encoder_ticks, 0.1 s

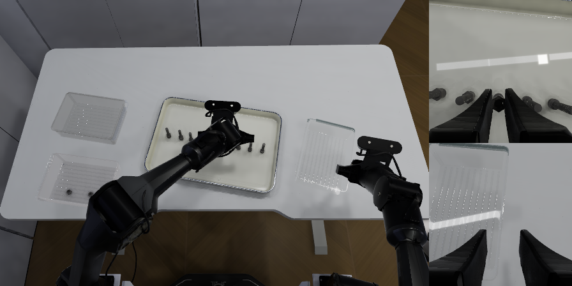R joints -12 67 -39 5 33 -5, 279 -356 121, 56 -12 -82, -21 -98 0, 29. L joints -47 120 -100 19 54 -51, 394 -28 66, 44 -4 -90, -8 -100 1, 12. Camera -14 -14 869, 44 2 -90, 1 -100 -2
1907,2808,1608,2101,2422,1993,29,1519,3410,905,2262,2661,1472,12

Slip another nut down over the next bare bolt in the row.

1907,2808,1608,2101,2422,1993,30,1518,3420,908,2264,2656,1464,0
